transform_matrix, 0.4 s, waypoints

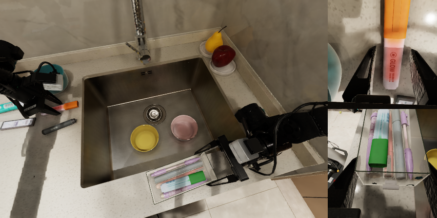R 285 -72 28, -29 89 -35, 95 31 0, 70. L 474 384 13, 8 -25 -96, -96 -29 0, 38. Camera 228 33 429, 50 0 -87, 0 -100 0
right matrix: -0.110 0.950 -0.293 0.285 0.327 0.313 0.892 -0.072 0.939 0.002 -0.345 0.028; gripper: 0.070
left matrix: 0.282 -0.956 0.075 0.474 -0.922 -0.292 -0.252 0.384 0.263 0.002 -0.965 0.013; gripper: 0.038

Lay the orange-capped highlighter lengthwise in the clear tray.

right matrix: -0.111 0.949 -0.294 0.285 0.327 0.314 0.891 -0.072 0.939 0.002 -0.345 0.028; gripper: 0.063
left matrix: 0.282 -0.956 0.073 0.474 -0.923 -0.292 -0.251 0.384 0.262 0.004 -0.965 0.013; gripper: 0.031
